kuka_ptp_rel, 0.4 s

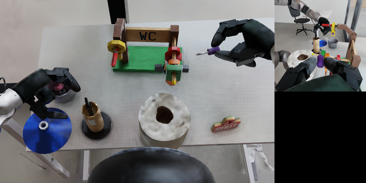R joints -67 -55 74 49 69 -9 35, 380 -144 202, -23 94 -25, 97 24 -1, 12, tips -13 77 129, -13 98 127, -50 44 61. L joints -45 74 -73 22 -49 -25 -14, 294 182 131, -29 -89 -35, 95 -30 -2, 61, tips 32 50 123, 35 120 129, 53 42 46. Camera -8 5 766, 46 3 -89, 1 -100 -3

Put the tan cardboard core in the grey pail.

R: GRIP(0.0)
L: PTP_REL {A1 0.92, A2 -1.26, A3 -0.57, A4 -1.13, A5 1.12, A6 0.28, A7 2.91}
L: GRIP(68.3)
